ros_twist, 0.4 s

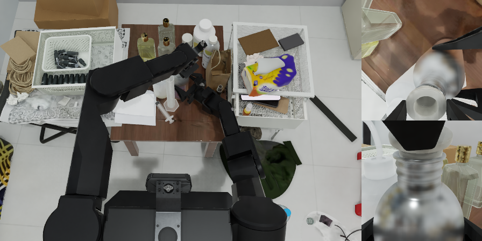R 596 -30 124, 65 76 -1, 76 -65 0, 76. L 598 -28 213, 28 11 -95, -69 -67 -28, 36. Camera -17 -23 1233, 36 -1 -93, 0 -100 1

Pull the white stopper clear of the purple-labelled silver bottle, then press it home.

right_twist: {linear: {x: 0.002, y: -0.004, z: 0.000}, angular: {x: 0.00, y: 0.00, z: -0.01}}
right_gripper: {position: 0.058}
left_twist: {linear: {x: 0.009, y: 0.013, z: -0.011}, angular: {x: -0.41, y: 0.41, z: -0.01}}
left_gripper: {position: 0.015}
